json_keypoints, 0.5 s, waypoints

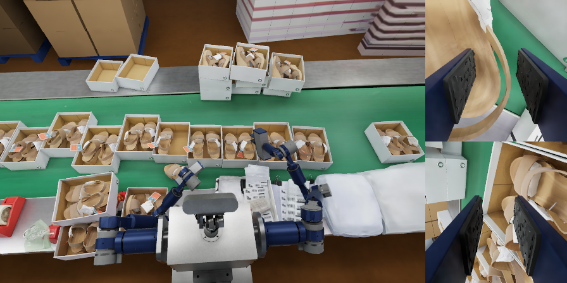R 571 -268 212, 76 17 -63, -60 -19 -78, 25. L 406 81 100, 40 -10 -91, 52 -80 31, 35. Camera -175 10 1300, 56 -3 -83, -5 -100 1
{"right": {"points": [479.6, -289.0, 287.6, 584.3, -263.9, 230.0, 557.2, -272.6, 194.7]}, "left": {"points": [358.4, 92.3, 210.0, 420.2, 58.7, 109.0, 391.7, 102.5, 91.9]}}

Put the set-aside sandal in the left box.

{"right": {"points": [479.6, -289.0, 287.5, 584.4, -263.9, 230.0, 557.2, -272.7, 194.6]}, "left": {"points": [358.6, 91.9, 210.5, 411.6, 72.0, 104.2, 401.2, 88.0, 97.9]}}
